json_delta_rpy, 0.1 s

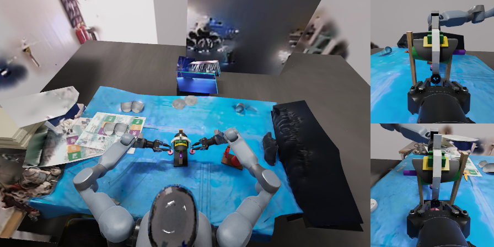R 564 -72 180, -5 82 -57, 100 7 1, 28. L 550 99 170, 6 -94 -34, -100 -7 0, 28. Camera -56 -20 1242, 62 1 -79, 6 -100 3

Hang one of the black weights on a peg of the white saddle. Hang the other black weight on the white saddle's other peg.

{"right": {"rotation": {"roll": 0.1, "pitch": -0.1, "yaw": 0.0}, "grip": 0.16}, "left": {"position": {"x": 0.4, "y": -1.9, "z": -0.3}, "grip": 0.17}}
